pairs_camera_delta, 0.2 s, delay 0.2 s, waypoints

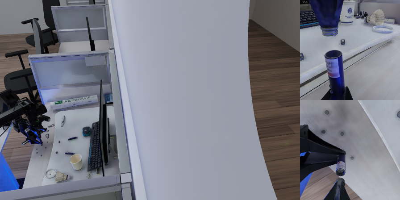R -735 228 1616, -1 81 59, 90 27 -35, 3. L -742 289 1667, 81 42 -41, -58 48 -66, 12. Camera 1305, 0 -80 -60

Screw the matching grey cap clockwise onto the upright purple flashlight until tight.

R: position x=+0 y=+14 z=+10 rotation rx=+0.5 ry=+0.3 rz=-0.3 grip=-3 | L: position x=+0 y=+0 z=+0 rotation rx=+0.4 ry=+0.3 rz=-0.5 grip=-12
